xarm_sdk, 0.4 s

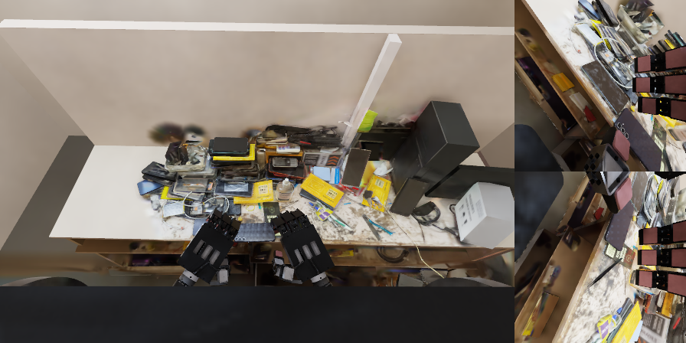R 371 -77 98, 27 92 -27, 94 -31 -13, 60, tips -27 91 161, -17 150 176, -22 174 153, -26 194 127. L 376 115 91, 21 -77 -60, -97 -23 -5, 59, tips -26 -97 157, -16 -158 170, -29 -179 146, -29 -198 118. Base. Camera 114 1 926, 55 0 -83, 0 -100 0
right.set_servo_cartesian([371.3, -77.4, 98.1, -154.8, -72.4, 47.8])
right.set_gripper_position(434)
right.move_thumb(-26.9, 90.9, 161.4)
right.move_index(-17.1, 150.0, 176.0)
right.move_middle(-21.6, 174.1, 153.3)
right.move_ring(-25.7, 193.6, 126.6)
left.set_servo_cartesian([375.5, 115.0, 91.4, -175.1, -53.0, -80.7])
left.set_gripper_position(412)
left.move_thumb(-25.8, -97.3, 157.3)
left.move_index(-16.2, -157.9, 169.5)
left.move_middle(-28.8, -179.4, 145.8)
left.move_ring(-28.7, -197.5, 117.8)
base.move(0.0, 0.0, 0.0)

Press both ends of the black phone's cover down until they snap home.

finish()
